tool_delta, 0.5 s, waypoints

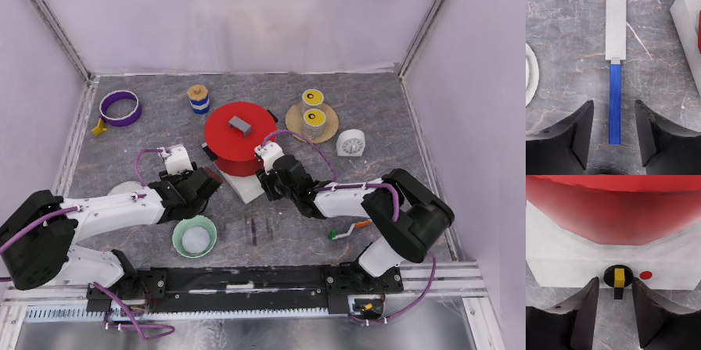R 28 859 432, -48 61 63, 79 0 61, 34. L -211 826 403, -29 58 77, 94 1 34, 44. Camera 903, 1 88 47, 100 -1 0

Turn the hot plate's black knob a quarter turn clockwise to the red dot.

R491504505500498502499 L500500500500500500501
